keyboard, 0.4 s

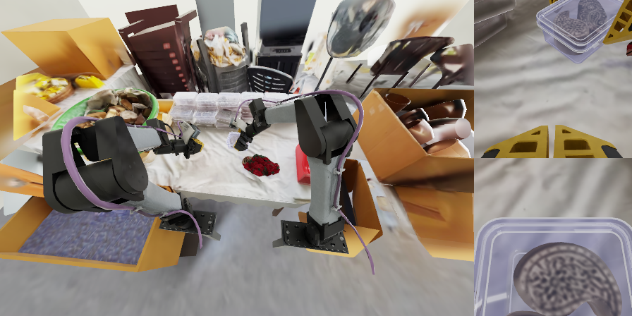R -22 501 474, -69 71 14, 20 0 98, 90. L -185 454 406, 68 53 51, 60 0 -80, 0. Camera 569, -4 81 58, 100 5 0

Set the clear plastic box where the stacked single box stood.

R> d33 f2 w42 e4 x12
